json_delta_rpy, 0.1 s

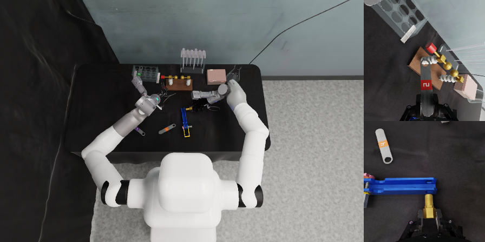R 504 -60 22, -12 70 -71, 99 17 0, 21. L 547 109 145, 66 -25 -71, 45 -62 64, 21. Camera -6 10 1245, 33 -1 -94, 2 -100 1

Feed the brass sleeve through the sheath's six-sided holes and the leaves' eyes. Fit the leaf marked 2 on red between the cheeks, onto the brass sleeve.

{"right": {"position": {"x": -0.2, "y": 0.2, "z": 0.5}, "grip": 0.00}, "left": {"position": {"x": -9.0, "y": -8.0, "z": -0.9}, "rotation": {"roll": -3.4, "pitch": 1.5, "yaw": 1.5}, "grip": 0.00}}
